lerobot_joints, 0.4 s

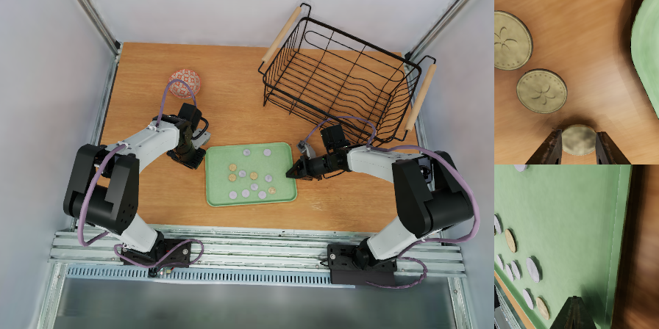R joints 18 106 45 -18 -47 16, 250 -95 13, -9 74 -67, 7 -67 -74, 0. L joints -15 102 57 -46 0 9, 279 229 17, -2 1 -100, -41 -91 0, 23. Camera 16 48 823, 31 0 -95, 3 -100 1
{"right_j1.pos": 17.8, "right_j2.pos": 105.5, "right_j3.pos": 44.9, "right_j4.pos": -17.9, "right_j5.pos": -46.6, "right_j6.pos": 15.9, "right_grip.pos": 0, "left_j1.pos": -14.8, "left_j2.pos": 101.9, "left_j3.pos": 57.4, "left_j4.pos": -46.3, "left_j5.pos": 0.1, "left_j6.pos": 9.1, "left_grip.pos": 24}

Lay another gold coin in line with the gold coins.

{"right_j1.pos": 17.8, "right_j2.pos": 105.9, "right_j3.pos": 44.5, "right_j4.pos": -17.8, "right_j5.pos": -44.1, "right_j6.pos": 15.9, "right_grip.pos": 0, "left_j1.pos": -14.8, "left_j2.pos": 101.6, "left_j3.pos": 57.8, "left_j4.pos": -46.8, "left_j5.pos": 0.1, "left_j6.pos": 9.1, "left_grip.pos": 40}
